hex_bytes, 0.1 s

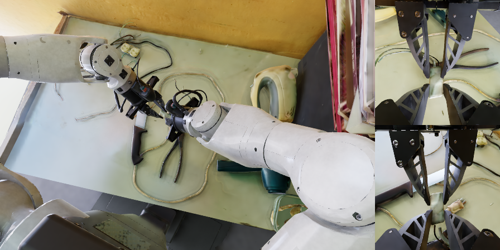R -58 740 222, -52 79 32, 53 0 85, 18. L -89 738 241, 53 78 -32, -51 0 -86, 19. Camera 842, 0 97 26, 100 0 0

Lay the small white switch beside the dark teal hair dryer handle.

80C7F47F7800800800FFF8037FA7FE800800800FFF
